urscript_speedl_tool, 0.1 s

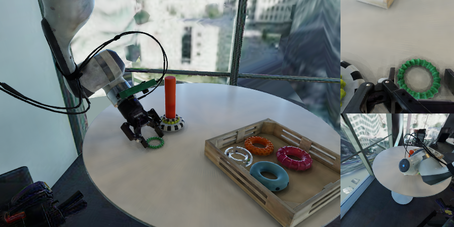R -55 446 633, 59 64 -49, -63 0 -77, 73. Camera 458, 0 48 88, 100 0 0

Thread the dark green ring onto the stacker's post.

speedl(in_tool([0.000, 0.000, 0.000, 0.00, 0.00, 0.00]), a=5)
rq_move(54)
